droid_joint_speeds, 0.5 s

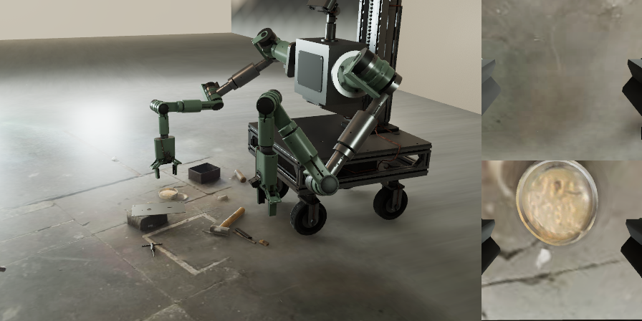R joints 137 -65 -105 -53 41 94 -92, 553 -418 95, 1 3 -100, 97 24 2, 75. L joints 49 81 -88 -108 -32 143 -35, 405 456 298, -2 1 -100, -1 -100 0, 75. Camera 930 1680 946, -32 -88 -34, -94 34 0

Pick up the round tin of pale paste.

[0.10, -0.07, -0.11, 0.30, 0.00, -0.16, -0.35, 0.00, 0.00, 0.00, 0.00, 0.00, 0.00, 0.00, 0.00, 0.00]
